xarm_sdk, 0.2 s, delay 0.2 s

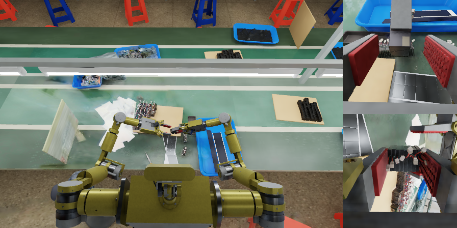R 518 -30 124, 0 90 -43, 0 43 90, 33. L 517 14 131, 0 -91 -42, -100 0 0, 50. Camera -151 -10 1369, 54 1 -84, 1 -100 0
right.set_servo_cartesian([517.9, -30.3, 124.5, 115.3, 0.3, -180.0])
right.set_gripper_position(340)
left.set_servo_cartesian([517.2, 13.9, 130.6, -179.5, -65.0, -90.7])
left.set_gripper_position(513)

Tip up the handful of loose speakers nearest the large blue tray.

right.set_servo_cartesian([518.2, -30.6, 123.3, 115.5, 0.2, -179.8])
right.set_gripper_position(315)
left.set_servo_cartesian([516.4, 11.6, 128.5, -180.5, -64.8, -89.7])
left.set_gripper_position(507)
